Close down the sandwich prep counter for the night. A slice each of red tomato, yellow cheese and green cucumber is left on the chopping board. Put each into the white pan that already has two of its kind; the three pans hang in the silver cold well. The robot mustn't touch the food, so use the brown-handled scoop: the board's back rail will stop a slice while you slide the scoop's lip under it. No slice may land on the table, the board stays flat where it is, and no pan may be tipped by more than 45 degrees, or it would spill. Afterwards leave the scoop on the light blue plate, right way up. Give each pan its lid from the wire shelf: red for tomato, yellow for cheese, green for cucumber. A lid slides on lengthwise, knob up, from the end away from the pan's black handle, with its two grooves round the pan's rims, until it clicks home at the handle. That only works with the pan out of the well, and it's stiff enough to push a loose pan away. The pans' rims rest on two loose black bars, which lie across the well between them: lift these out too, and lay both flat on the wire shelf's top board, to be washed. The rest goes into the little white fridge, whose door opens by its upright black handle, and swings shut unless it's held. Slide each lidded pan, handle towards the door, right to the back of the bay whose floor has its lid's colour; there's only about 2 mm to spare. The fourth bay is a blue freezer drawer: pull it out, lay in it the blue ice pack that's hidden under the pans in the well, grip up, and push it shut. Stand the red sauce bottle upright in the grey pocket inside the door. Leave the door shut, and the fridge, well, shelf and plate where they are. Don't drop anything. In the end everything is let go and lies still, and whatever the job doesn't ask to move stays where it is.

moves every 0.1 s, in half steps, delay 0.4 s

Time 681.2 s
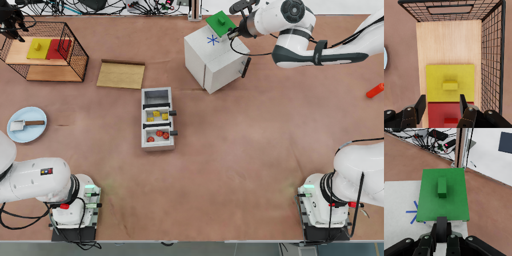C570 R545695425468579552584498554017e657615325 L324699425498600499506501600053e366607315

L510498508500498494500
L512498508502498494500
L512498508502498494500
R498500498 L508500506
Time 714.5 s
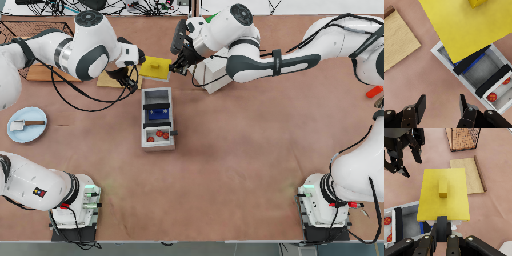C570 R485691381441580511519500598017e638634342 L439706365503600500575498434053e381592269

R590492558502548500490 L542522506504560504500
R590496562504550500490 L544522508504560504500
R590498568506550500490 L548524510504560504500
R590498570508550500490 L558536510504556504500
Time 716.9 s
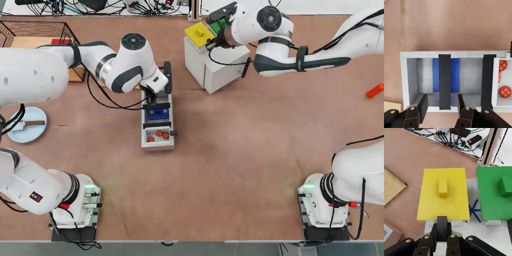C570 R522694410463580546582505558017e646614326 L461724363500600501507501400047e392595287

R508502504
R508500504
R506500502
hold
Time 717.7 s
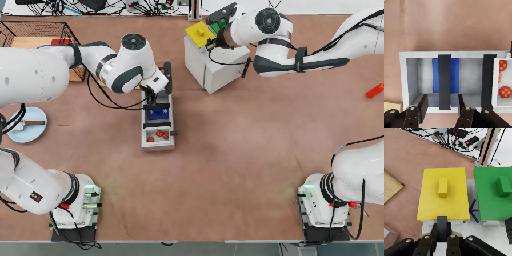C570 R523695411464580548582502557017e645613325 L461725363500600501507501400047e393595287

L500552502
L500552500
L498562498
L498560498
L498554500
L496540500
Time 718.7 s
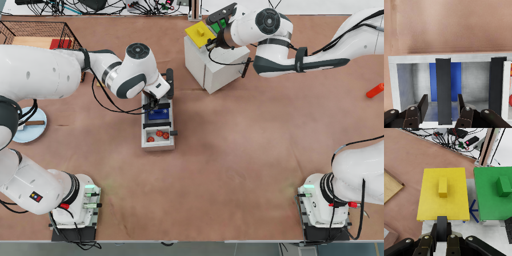C570 R523695411464580549582502557017e645613325 L462736363500600501505500400047e397597293

L492520498
L492520498
L492520498
L492522498
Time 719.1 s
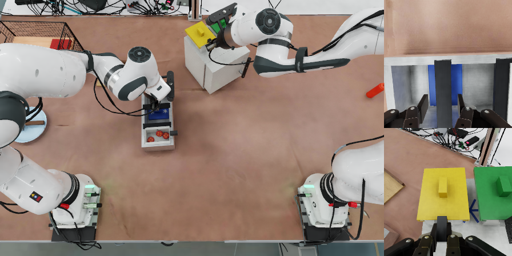C570 R523695411464580548582502557017e645613325 L462740364500600500505500400047e398599296

L492516498
L492512496
L492506496
L492502498
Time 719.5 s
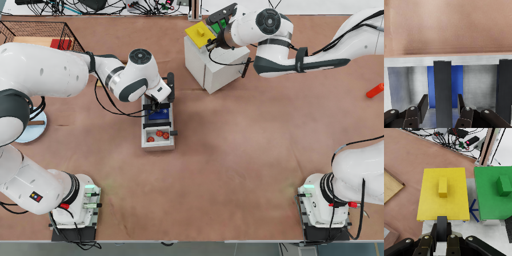C570 R523695411464580548582502557017e645613325 L462743364500600500505500400047e399599298

L492500498
L492500498
L494500496
L494500496
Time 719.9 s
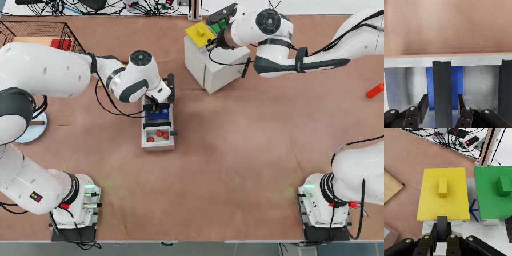C570 R523695411464580548582502557017e645613325 L462744364500600500505500400047e400600299

L496498498
hold
L498496500
L500496500
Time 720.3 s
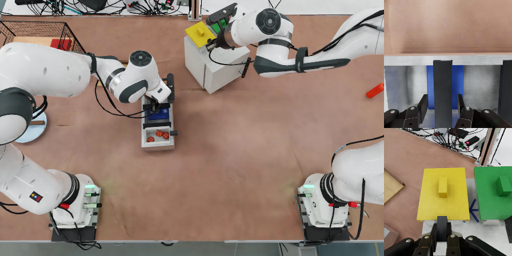C570 R523695411464580548582502557017e645613325 L462744363500600501507501400047e400600299

L500496498
L500496498
L500496498
L500496498
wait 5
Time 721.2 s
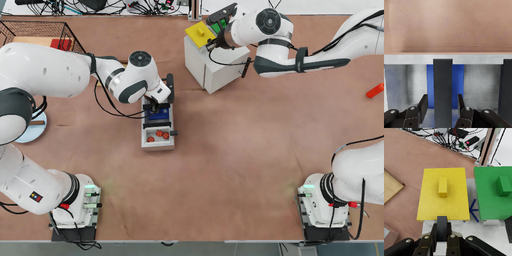C570 R523695411464580548582502557017e645613325 L462744364500600501507501400047e400600299

hold
L500500500498500502460
L500500500498500502460
L500500500498500502460
L500500500498500502472
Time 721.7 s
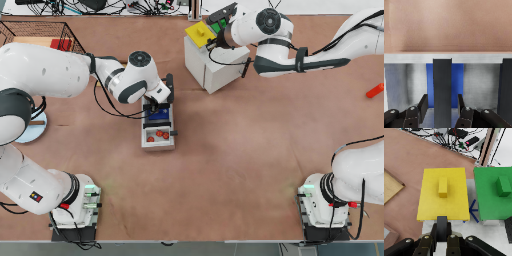C570 R523695411464580549582502557017e645613325 L461744363500600501507501400047e399600298

L502500500498500502474
L502500500498500500474
L502500500500500500474
hold
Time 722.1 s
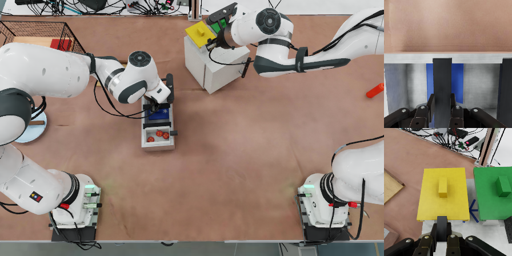C570 R523695411464580549582502557017e645613325 L461744363500600501507501400026e399600298

hold
hold
hold
R500500500500498500527 L502494500
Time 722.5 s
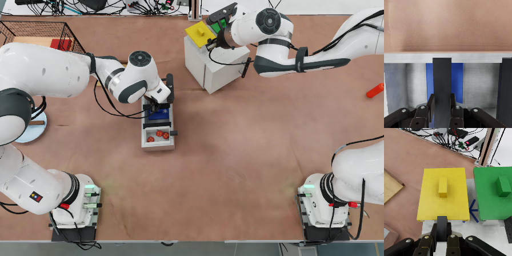C570 R523695411464580549582502557017e645613325 L461744363500600501507501400026e399600298

R500500500500498500527 L502486500
R500500500500498500527 L502462500
R500502500500498500518 L502440500
R502506498500498500505 L498416500
R502508498 L496400500
R508480490 L474404500498492498490
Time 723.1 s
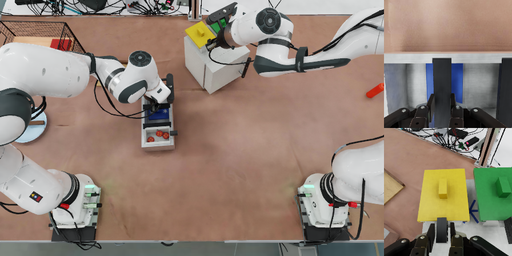C570 R522694411464579549582502557033e645613325 L461744363500600500507501400026e399599298

R514452482 L456416500498486496490
R518428472 L432444504498478494490
R524418462 L414468508498472494490
R512442438496494496500 L402486506498468494490
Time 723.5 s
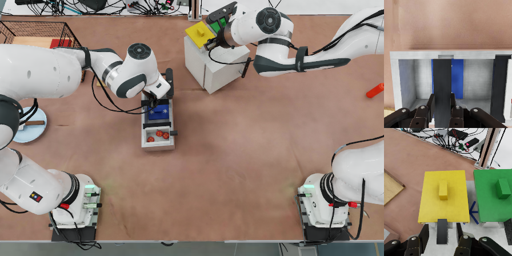C570 R522694411464579549582502557044e646613324 L460734364498600502508502400026e396597293

R498470418496488494500 L400492504498468494490
R482504404496482494500 L402492502498468494490
R474522400494480494500 L406488502498468492490
R470530400494478496500 L406486502498468492490
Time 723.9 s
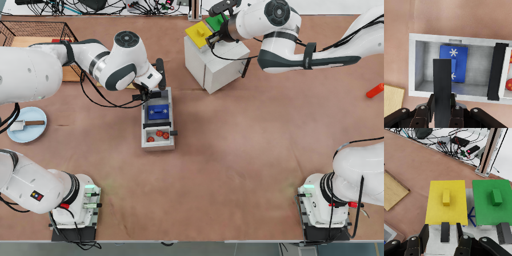C570 R523682409461578549581503559044e649611322 L451724366497600502517502401026e390594285

R468526404494476496500 L406484502500468492490
R466522406496476498500 L406484502500466494490
R464518406496476500500 L408486502500466494490
R462518406494474502500 L408486502500468494490
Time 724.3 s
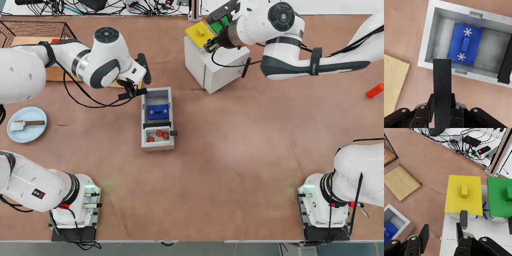C570 R520680397458579546575501567044e652608318 L436724369497600501532502405026e386593281

R460518406494474502500 L408486504500468494490
R458518406494474502500 L408486504502468494490
R456518404494474502500 L408486506502468494490
R452518400492474504500 L406486506502468494490
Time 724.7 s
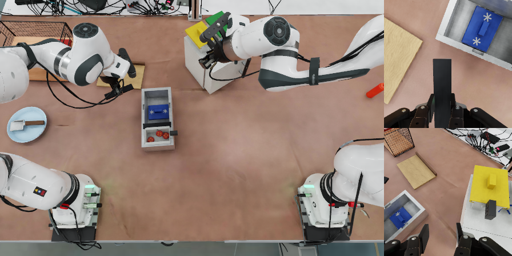C570 R514683383455580541566499575044e651608317 L422722371497600500547501412026e382592277

R448518398492472504500 L406486506502468496490
R448516398492472504500 L404486506502470496490
R448516400492472504500 L404486508502470498490
R448514400492472504500 L404486508502470498490
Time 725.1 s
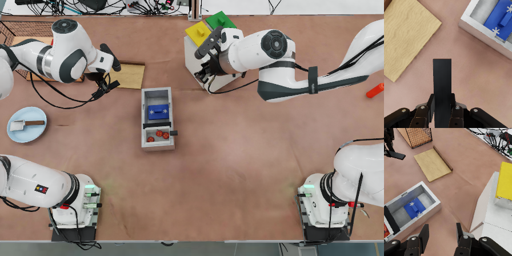C570 R509686371452580535556497583044e650607317 L408720373498600499560501420026e379592274

R448514400492472504500 L402484510502470498490
R448518400492470504500 L402484510504470500490
R448524402492470504500 L400482514504470500490
R450536408492468502500 L402482514502470500490
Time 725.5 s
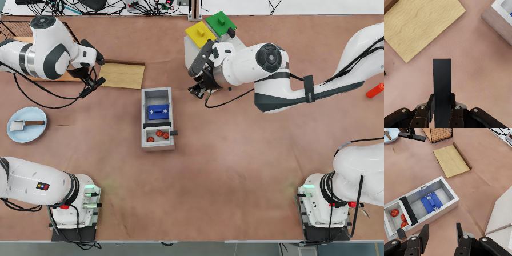C570 R503689357449581529545497589044e648608318 L393719374499600499572500431026e377592272

R450548414492468502500 L402482516502470500490
R454562424492468502500 L400482518502470500490
R454572434492466504500 L400482520502470502490
R460582450492468504500 L398484522502470502490
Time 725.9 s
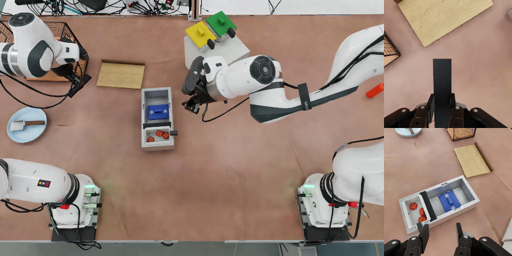C570 R497691343446581521532496595044e644609320 L379718375500600499582500443026e375592271

R462590464492470504500 L398488524500470502490
R464594476492472504500 L398492526500470502490
R464594482492472504500 L396494526498472502490
R464596486492474504500 L396498530498472502490
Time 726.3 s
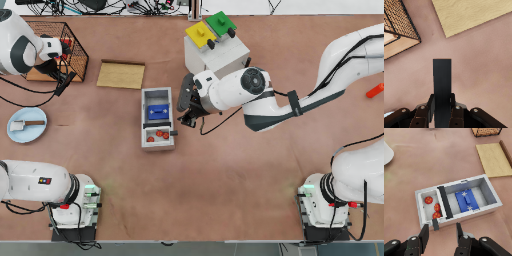C570 R492700333445582513517496598044e639613324 L365715377500600500590500457026e374592271

R464596486492474504500 L394498532498472502490
R468568486492482504500 L398498540498472502490
R472540486492488506500 L400500548498472500490
R476514488494494506500 L410502562498476500490
